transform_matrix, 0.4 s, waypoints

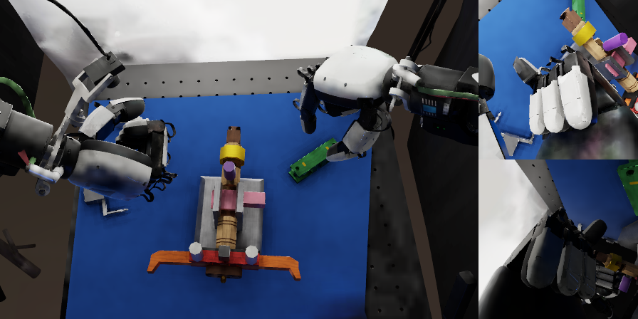R 519 -107 70, -44 64 -62, -82 -58 -2, 34, tips 46 104 67, 49 44 73, 27 75 4, 40 74 -11, 54 71 -26. L 534 132 105, 70 -9 -71, -56 -69 -46, 26, tips 30 -101 71, 28 -52 73, 13 -73 13, 26 -76 -3, 41 -77 -15. Camera 174 17 684, 46 -1 -89, -2 -100 0
right matrix: 0.369 -0.818 -0.442 0.519 -0.503 -0.575 0.645 -0.107 -0.781 -0.015 -0.624 0.070; gripper: 0.034; thumb: 0.046 0.104 0.067; index: 0.049 0.044 0.073; middle: 0.027 0.075 0.004; ring: 0.040 0.074 -0.011; little: 0.054 0.071 -0.026
left matrix: 0.450 -0.558 0.698 0.534 -0.716 -0.692 -0.091 0.132 0.533 -0.459 -0.710 0.105; gripper: 0.026; thumb: 0.030 -0.101 0.071; index: 0.028 -0.052 0.073; middle: 0.013 -0.073 0.013; ring: 0.026 -0.076 -0.003; little: 0.041 -0.077 -0.015

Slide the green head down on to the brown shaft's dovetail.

right matrix: 0.370 -0.819 -0.439 0.523 -0.520 -0.574 0.633 -0.117 -0.770 -0.006 -0.638 0.057; gripper: 0.041; thumb: 0.046 0.103 0.067; index: 0.049 0.044 0.072
left matrix: 0.449 -0.558 0.698 0.534 -0.717 -0.691 -0.092 0.132 0.534 -0.459 -0.710 0.105; gripper: 0.032
